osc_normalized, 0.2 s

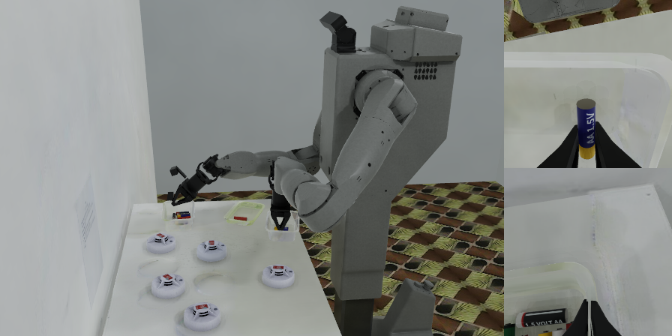R 667 -176 48, 74 -3 -67, -12 -99 -9, 2. L 299 54 38, 0 0 -100, 17 99 0, 13. Base. Camera 574 1752 884, -10 -93 -34, -99 10 0

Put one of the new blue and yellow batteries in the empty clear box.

[0.000, 0.000, 0.000, 0.000, 0.000, 0.000, 1.00, -0.015, -0.005, -0.041, -0.005, 0.008, 0.004, 0.89, 0.000, 0.000, 0.000]
